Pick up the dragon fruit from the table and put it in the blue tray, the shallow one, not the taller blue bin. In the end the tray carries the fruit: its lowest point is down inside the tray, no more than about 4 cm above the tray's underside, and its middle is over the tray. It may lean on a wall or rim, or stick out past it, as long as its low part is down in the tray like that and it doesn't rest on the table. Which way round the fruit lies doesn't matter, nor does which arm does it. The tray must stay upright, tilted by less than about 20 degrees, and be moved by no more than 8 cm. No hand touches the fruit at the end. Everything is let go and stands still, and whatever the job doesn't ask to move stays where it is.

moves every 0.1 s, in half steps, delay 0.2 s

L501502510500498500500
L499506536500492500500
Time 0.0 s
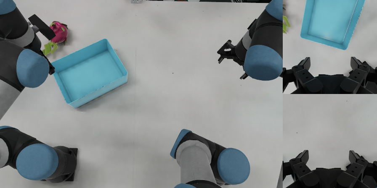C569 R585662338500600501574501433085 L416664342498600499573501432085

L498514574500484500500
L491526615500476500500
L480544646500470498500
L464564668500466498500
L446586675500462498500
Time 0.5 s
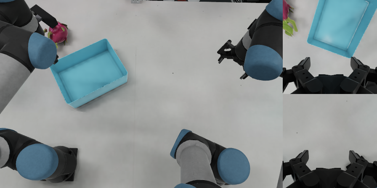C569 R585661338500600501574501433085 L416667356498600499580501440085

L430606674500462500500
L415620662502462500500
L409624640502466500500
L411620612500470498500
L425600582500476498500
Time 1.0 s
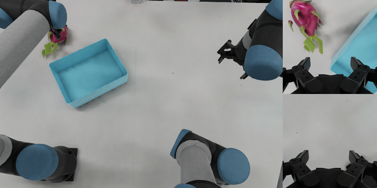C569 R585661338500600501574501433085 L400691398499600500594501467085

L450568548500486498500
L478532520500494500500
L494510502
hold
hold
